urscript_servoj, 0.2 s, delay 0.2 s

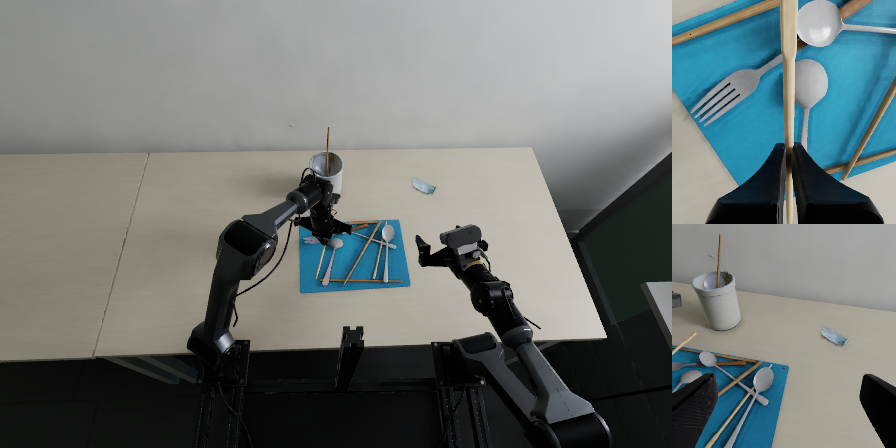R joints 13 42 -22 14 10 -16, 252 -233 245, 87 23 -44, 26 -97 1, 100. L joints -35 124 -94 -9 69 -15, 326 47 77, -13 -10 -99, -24 -96 13, 4. Camera -188 39 1046, 51 -2 -86, 0 -100 2
servoj([0.2209, 0.7380, -0.3882, 0.2426, 0.1698, -0.2827]) # right
rq_move(0) # right
servoj([-0.6046, 2.1556, -1.6394, -0.1605, 1.2097, -0.2643]) # left
rq_move(244) # left

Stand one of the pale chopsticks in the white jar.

servoj([-0.6017, 2.1516, -1.6568, -0.1556, 1.2363, -0.2793]) # left
rq_move(255) # left
